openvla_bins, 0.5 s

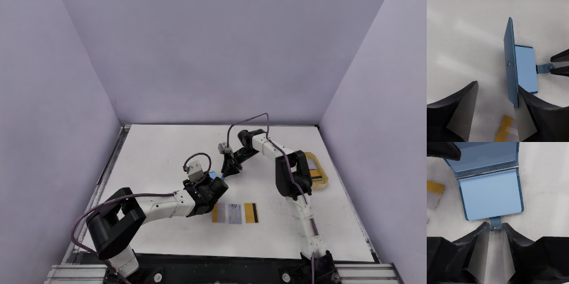R 48 142 954, -81 55 19, -28 -66 70, 17. L -55 189 876, -22 -28 93, 91 -39 9, 52. Camera 857, -1 -66 -75

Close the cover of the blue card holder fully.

130 137 136 129 130 133 0 142 122 134 131 132 123 126
